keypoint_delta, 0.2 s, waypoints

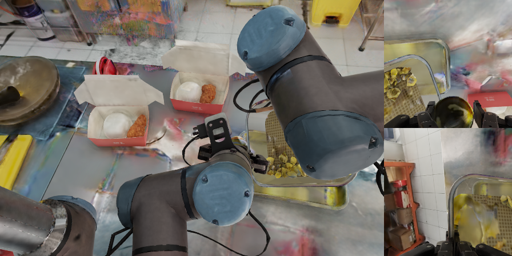R 253 464 282, 61 79 7, -77 58 26, 4. L 44 590 314, 12 77 62, -96 -6 27, 56. Camera 769, -8 83 55, 100 9 0

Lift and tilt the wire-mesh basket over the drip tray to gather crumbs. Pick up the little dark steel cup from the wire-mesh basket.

R492495505503498496511494494 L498500499538503490462497513
